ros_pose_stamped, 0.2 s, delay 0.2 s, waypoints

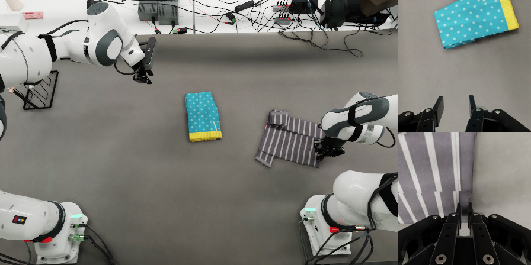R 233 -564 22, -33 12 -94, -34 -94 0, 11. L 548 180 205, 0 -25 -97, -98 17 -4, 40. Camera -66 -7 1043, 39 -2 -92, -3 -100 1
right_pose: {position: {x: 0.2332, y: -0.5637, z: 0.0218}, orientation: {x: -0.970, y: 0.170, z: 0.173, w: 0.030}}
right_gripper: {position: 0.0114}
left_pose: {position: {x: 0.5484, y: 0.1796, z: 0.2045}, orientation: {x: 0.637, y: -0.761, z: 0.095, w: 0.083}}
left_gripper: {position: 0.0397}

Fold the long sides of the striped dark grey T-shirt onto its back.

right_pose: {position: {x: 0.2484, y: -0.5459, z: 0.0760}, orientation: {x: -0.969, y: 0.151, z: 0.195, w: 0.020}}
right_gripper: {position: 0.0000}
left_pose: {position: {x: 0.5486, y: 0.1794, z: 0.2043}, orientation: {x: 0.637, y: -0.761, z: 0.096, w: 0.080}}
left_gripper: {position: 0.0392}
